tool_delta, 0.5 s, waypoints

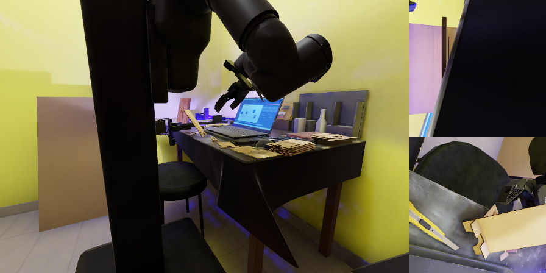R 87 41 810, -47 70 54, 70 -9 71, 108. L -51 138 1025, 97 -6 -25, 25 0 97, 108. Camera 198, 0 20 98, 100 0 0

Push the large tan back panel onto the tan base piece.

R500500500500500500499 L454501426483520500500
